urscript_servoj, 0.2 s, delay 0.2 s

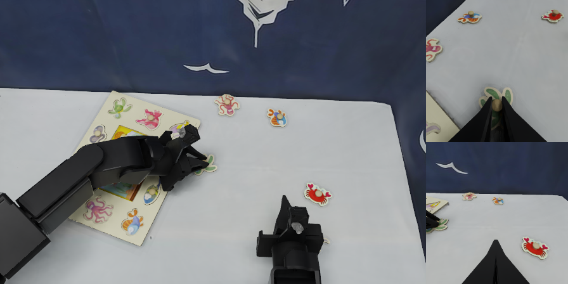R joints 20 8 24 -115 3 -25 19, 335 -141 78, 97 0 -26, 0 -100 0, 0. L joints 31 -25 -50 77 35 -33 -27, 439 11 16, 27 -77 -58, -94 -33 1, 11. Camera 96 -21 747, 47 1 -88, 3 -100 0
servoj([0.3419, 0.1406, 0.4150, -2.0018, 0.0448, -0.4351, 0.3262]) # right
rq_move(255) # right
servoj([0.5355, -0.4329, -0.8778, 1.3505, 0.6039, -0.5835, -0.4755]) # left
rq_move(226) # left

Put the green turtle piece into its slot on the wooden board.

servoj([0.5439, -0.4335, -0.8767, 1.3472, 0.6083, -0.5819, -0.4780]) # left
rq_move(255) # left
